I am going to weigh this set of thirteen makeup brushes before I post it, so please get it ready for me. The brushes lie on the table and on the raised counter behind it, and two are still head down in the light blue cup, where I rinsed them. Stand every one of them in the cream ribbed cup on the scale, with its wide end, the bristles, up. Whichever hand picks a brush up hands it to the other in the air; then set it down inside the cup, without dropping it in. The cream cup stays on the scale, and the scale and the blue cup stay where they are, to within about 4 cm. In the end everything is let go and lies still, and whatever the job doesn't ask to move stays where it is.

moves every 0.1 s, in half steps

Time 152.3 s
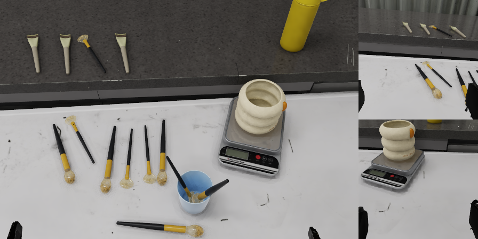C554 R565643298498529596600496504100 L422635295494514599600497507100

L506500502496502492460
L510498504493502484460
L518500507485504471460
L524496511482506463465
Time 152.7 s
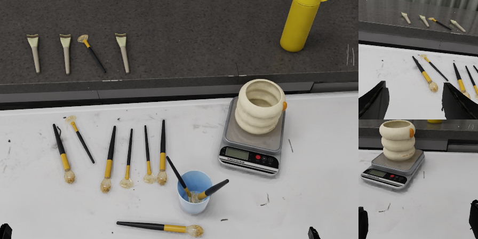C554 R565643298498529596600496504100 L423638296495520598599491507053

L527488513480504457478
L529484513480504457492
L531486515478502457500
L533490516478502457500
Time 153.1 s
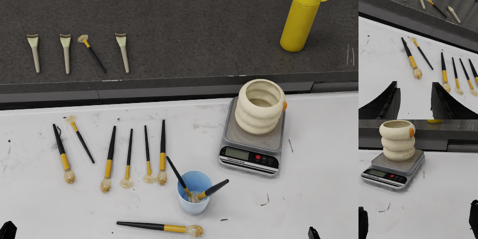C554 R565643298498529596600496504100 L427640297503536593594468509031

L533492516476500457500
L535492516474500459500
L537492518474498459500
L541494518472498459500
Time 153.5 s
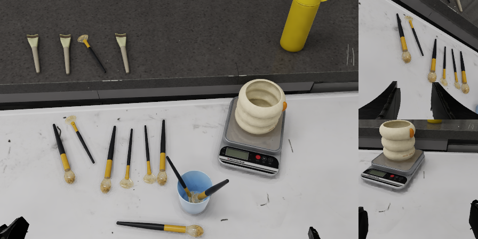C554 R565643298498529596600496504100 L432641299511549587585450517031

L543494518472498459500
L547494516472498461500
L549490516472496461500
L553488516472496461500
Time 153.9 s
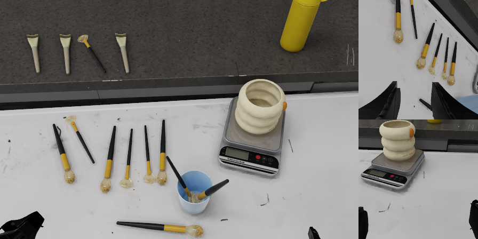C554 R565643298498529596600496504100 L438643301520560578572437530031

L555488519472496461500
L557488519470496463500
L561488519468496460500
L567486517468496460500
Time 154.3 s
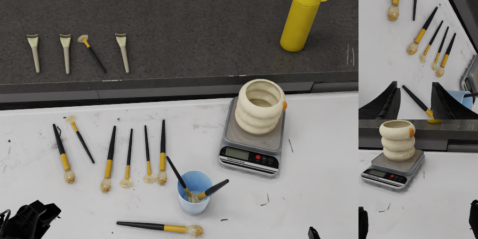C554 R565643298498529596600496504100 L445643304529568568557431545031

L571486515468496460500
L575484516466496460500
L581482514466496458500
L586480512466498458500
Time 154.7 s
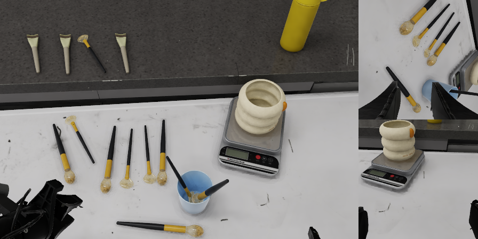C554 R565643298498529596600496504100 L455644308538573556541432560031

L592482510464498458500
L596474508464498458500
L600472507462496458500
L604468503462496456500
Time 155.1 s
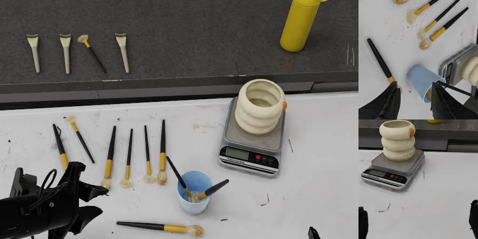C554 R565643298498529596600496504100 L466644312548575545525439575031

L608466499462498456500
L610462497462498456500
L612458493462498454500
L615454489460500454500
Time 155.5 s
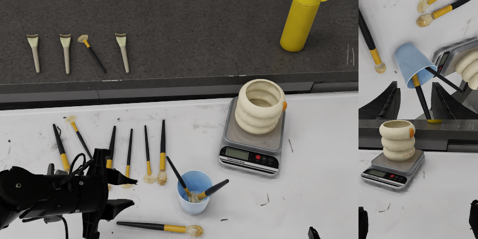C554 R565643298498529596600496504100 L480643316558573535510450586031

L589454482472502465500
L591450478472504465500
L595448478470504463500
L587448478474504465500
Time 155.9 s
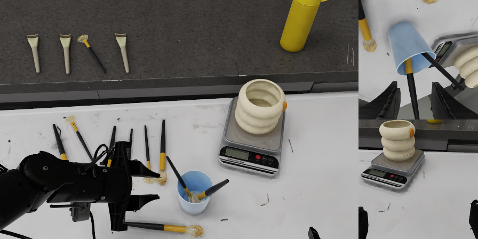C554 R565643298498529596600496504100 L490643318565570529500461592031

L581448474476506465500
L575446471480508467500
L573444471479508469500
L568442469483508469500
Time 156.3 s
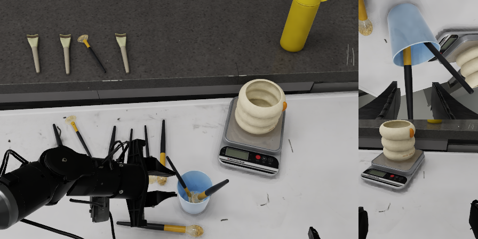C554 R565643298498529596600496504100 L497644319569568526494470595031

L562442469485510471500
L556444469489510473500
L553442470491512476500
L551442470493512476500
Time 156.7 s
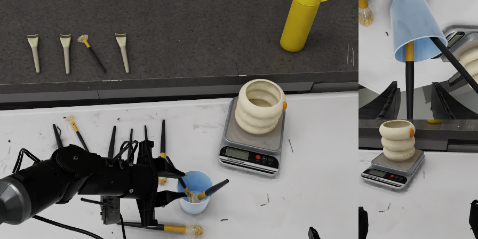C554 R565643298498529596600496504100 L501645319571567523492474596031

L549440472493510476500
L549440472493510476500
L543438472493510478500
L537436472495512478500
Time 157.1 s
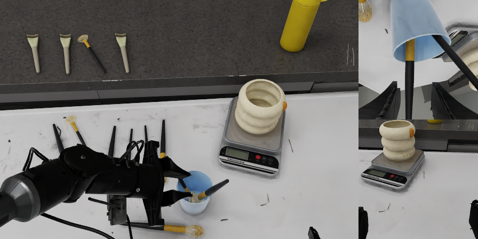C554 R565643298498529596600496504100 L504646320571566523491476597031

L535434470495512478500
L534436468497512478500
L532434467497512478500
L532436467497512478500
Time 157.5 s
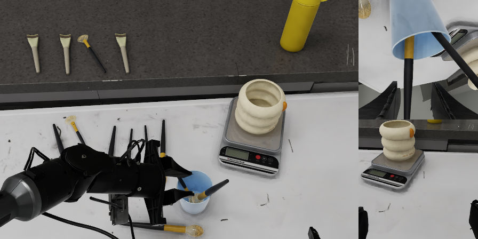C554 R565643298498529596600496504100 L505645320573565523490477597031

L528442467497514482500
L523454471497512486500
L515474477496510492500
L507488484496506496500
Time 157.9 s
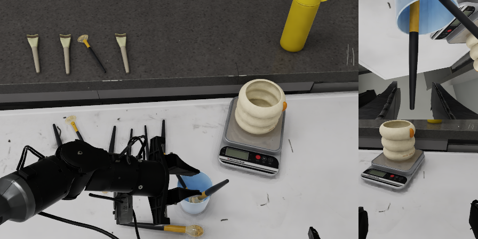C554 R565643298498529596600496504100 L508638317578560519493478597031

L502496490
L500500496
hold
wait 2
L520508505500498500500
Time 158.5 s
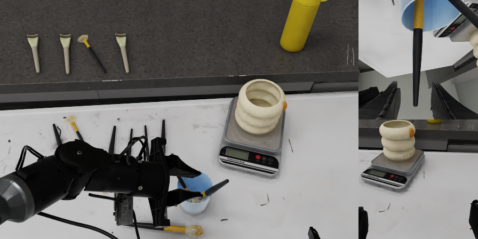C554 R565643298498529596600496504100 L509638316578560518494478597031

L538514508500496498500
L547524512
L545534516
L537534518
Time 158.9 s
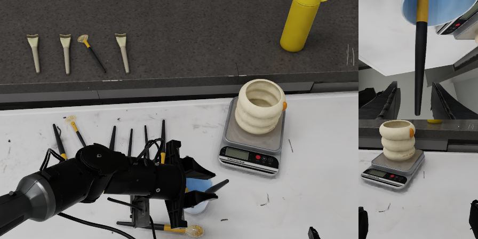C554 R565643298498529596600496504100 L515640316579558518493480598031

L531530515
L525524513
L522522511
L514514509504500502470
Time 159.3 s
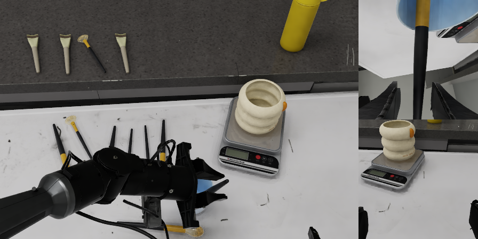C554 R565643298498529596600496504100 L520644318579559519492480598023

L506510506504500502470
L502506506504500502485
L500506504502500502491
L500506502502500502491
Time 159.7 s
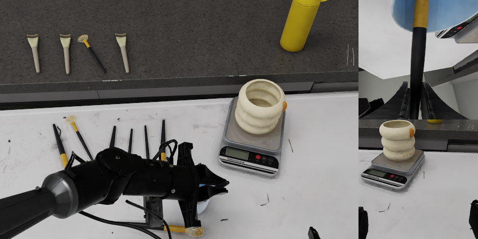C554 R565643298498529596600496504100 L520645318579559519492479597010

L500504502502500502491
L500504502
hold
L500484500
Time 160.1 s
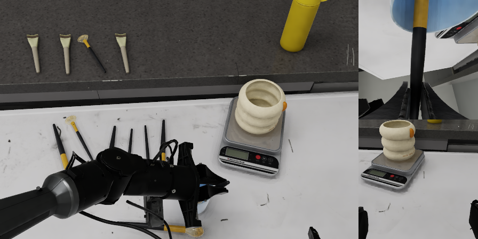C554 R565643298498529596600496504100 L520645319578559520492479597010

L500462500
L500442498
L500424498
L500410494
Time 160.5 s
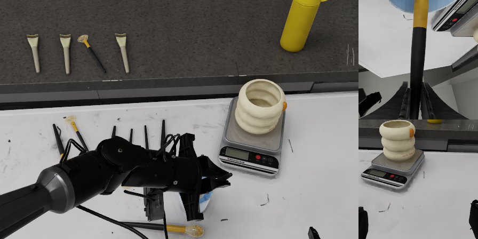C554 R565643298498529596600496504100 L521637319578560520492479597010

L498406492
L495414482506502504491
L493424474510506508491
L486454459517512517491
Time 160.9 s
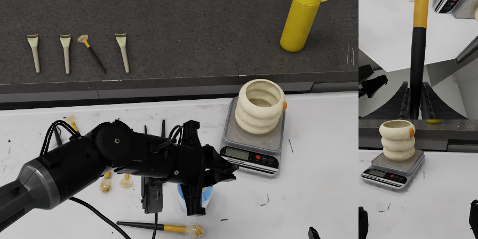C554 R565643298498529596600496504100 L521626315577562516498477597010

L478480453523516523491
L470496457531516525491
L464504462533516526491
L457508474537514526491
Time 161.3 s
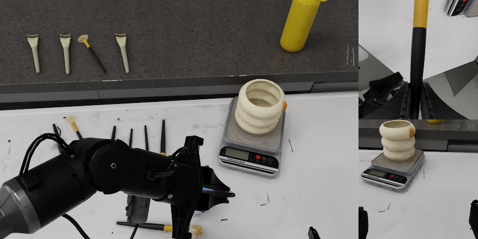C554 R565643298498529596600496504100 L517625305569571515516466593010

L455508486539512526491
R492482502494498506460 L454506500543510526491
R484462503486496509460 L453504510545510526491
R476444509481494513460 L453502520547510524491
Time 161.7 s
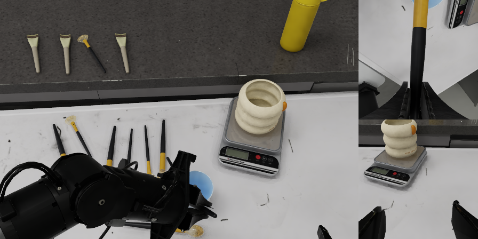C554 R564641298496535594600500505059 L509627301558578522531454583010

R469432513481492513473 L453500528549510522491
R465434518479490513487 L456498536551510522491
R463438520479490511500 L460494544553510520491
R459442524479488511500 L464490550553512520491
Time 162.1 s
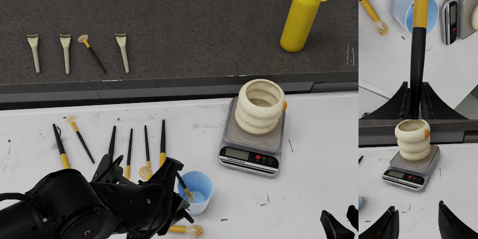C554 R559631300488546588599508510039 L501629302548581534545444570010

R457446526479488511500 L467488555555514521491
R453450528477488513500 L471486555555516521491
R451452530477490513500 L475486555555516521491
R449450530479488513500 L479484555555520523491
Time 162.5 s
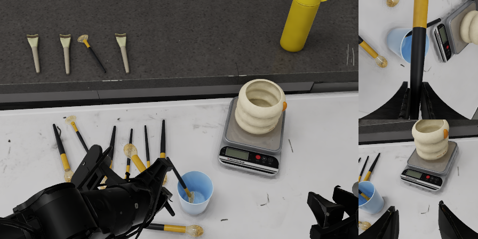C554 R551622304479556580598515515039 L494630307539579548557439555010

R447450528481488513500 L484484553555522523491
R445452527481488515500 L488484549553526524491
R441456527481488515500 L492484548553528526491
R437460529479488515500 L496484544551530528491
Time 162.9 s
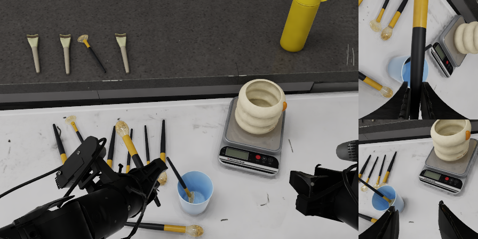C554 R543615309470563572595524518039 L488630313532573560570439537010

R435462529479488515500 L500486540549532528491
R433464527479488515500 L504486534547536530491
R433466525479488517500 L507488530547538532491
R431468525477488517500 L509488526545538532491
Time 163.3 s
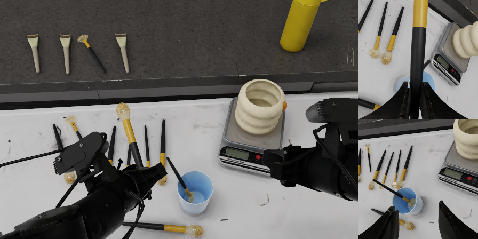C554 R533612316462570561592532520039 L486631317529567568582446517010

R429464523477486517500 L511490525544540534491
R427464521477486517500 L515490519542540534491
R427466517477486519500 L517492513540542536491
R425466515479486519500 L520494509538542536491
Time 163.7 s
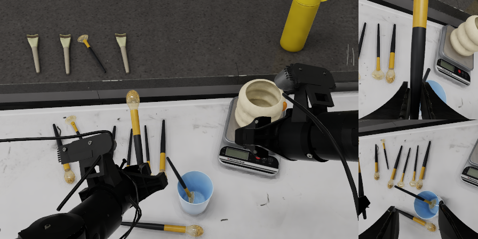C554 R522609323454574549589541521039 L485631319530560574591459496010

R425466513479486519500 L522496505538544538491
R423468510477486519500 L524494501538544538491
R428468507477484517500 L524494497536542536491
R446470496485488513500 L520494497527532527491
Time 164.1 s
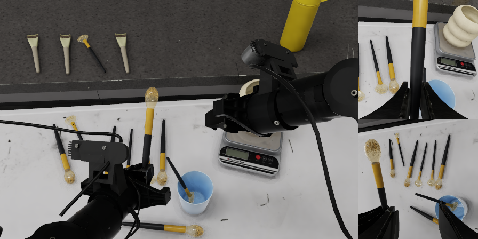C554 R511608329447576537585549519039 L487631319535554577593475475010

R452470490487488513500 L518492495523526521491
R457470486487488513500 L514492497521522519491
R457468486487486513500 L514492497521522519491
R461466480489488514500 L512494497519520517491
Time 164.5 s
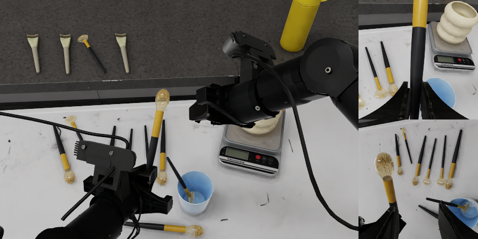C554 R505608332444577530583553519039 L488631318538551577593482467010

R467466476493488512500 L512494499515518515491
R471464475493490512500 L510494498515516513491
R475464473495490512500 L510494498513514513491
R475462471495490512500 L508494500513514513491
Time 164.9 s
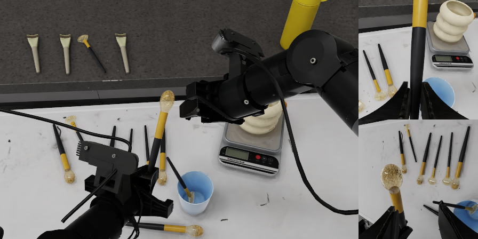C554 R501609334442577526582555518039 L489631318540550577592484463010

R475462471495488512500 L508494498513514513491
R475460471495488512500 L508494498515514515491
R481460469496490510500 L506494500513512513491
R488458465498492510500 L506494502513512513491
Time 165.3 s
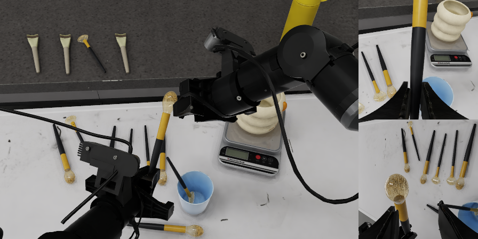C554 R499610335441577523581556518039 L489630317541550577591485461010

R492456464500492510500 L504494502513510513491
R494456464500492510500 L504496502511510513491
R494456464502492510500 L504496502512510511491
R494456464502492510500 L504496502510508510491
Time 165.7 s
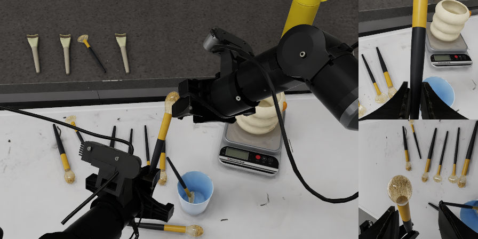C554 R499610334440577522580557518039 L490630317541549577591488459010

R495460470502494508500 L504496502508506506491
R499470478502496506500 L502498502504504504491
R499484488
R500494496
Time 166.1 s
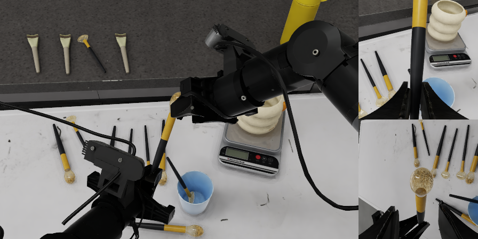C554 R498604330437575521578560520039 L490630317543548577589492456010

hold
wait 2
R488516503
R478532507
R471538511498502500500
